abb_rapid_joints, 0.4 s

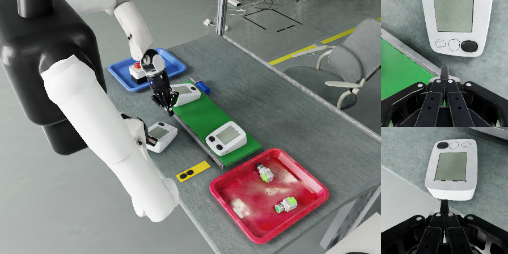R joints -16 -26 81 -124 55 51 50, 196 -28 73, 33 42 -84, 54 -82 -20, 0. L joints -76 19 -121 -91 -89 -23 -9, 348 58 65, 10 -42 -90, -44 79 -42, 0. Camera -60 -775 870, 37 62 -69, 86 -52 0
T_ROB_R: MoveAbsJ [-16.2,-25.9,80.8,-123.6,55.4,51.5,50.0], vmax, fine, tool0;
T_ROB_R: g_MoveTo 0.0;
T_ROB_L: MoveAbsJ [-75.7,18.6,-120.8,-90.9,-89.0,-23.3,-9.3], vmax, fine, tool0;
T_ROB_L: g_MoveTo 0.0;

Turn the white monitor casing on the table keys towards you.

T_ROB_R: MoveAbsJ [-11.0,-23.9,75.4,-123.5,59.9,49.3,54.2], vmax, fine, tool0;
T_ROB_R: g_MoveTo 0.2;
T_ROB_L: MoveAbsJ [-75.4,17.4,-121.8,-88.6,-91.1,-22.9,-6.8], vmax, fine, tool0;
